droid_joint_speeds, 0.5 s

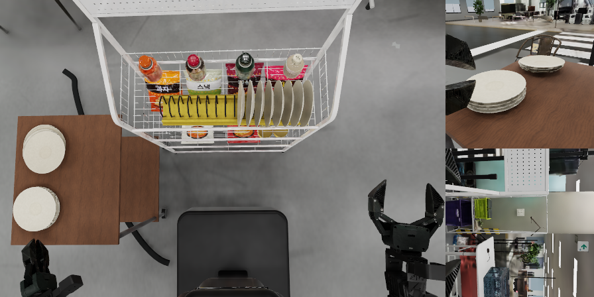R joints 85 -25 -43 -152 -48 -15 -10, 319 -410 365, 100 -10 -1, -10 -100 0, 94. L joints 74 10 48 -110 -38 -15 3, 113 629 107, 78 43 -45, -37 -25 -89, 14. Camera 313 -10 1097, 10 3 -99, -1 -100 -4

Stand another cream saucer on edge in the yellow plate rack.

[0.00, 0.00, 0.00, 0.00, 0.00, 0.00, 0.00, 0.00, -0.06, 0.04, -0.05, 0.06, -0.05, 0.03, -0.03, 0.84]
